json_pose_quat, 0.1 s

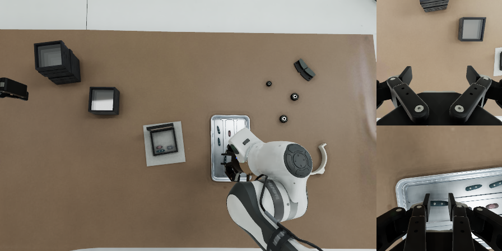R 437 -141 60, 2 28 -96, 99 -12 -2, 28. L 581 421 315, 3 -1 -100, 0 -100 1, 88. Camera 427 7 886, 15 -3 -99, 0 -100 3
{"right": {"position": [0.437, -0.141, 0.060], "rotation": [0.100, -0.742, -0.655, -0.100], "gripper": 0.028}, "left": {"position": [0.581, 0.421, 0.315], "rotation": [0.006, 1.000, 0.000, 0.016], "gripper": 0.088}}

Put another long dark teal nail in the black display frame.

{"right": {"position": [0.445, -0.102, 0.065], "rotation": [0.066, -0.810, -0.576, -0.090], "gripper": 0.000}}
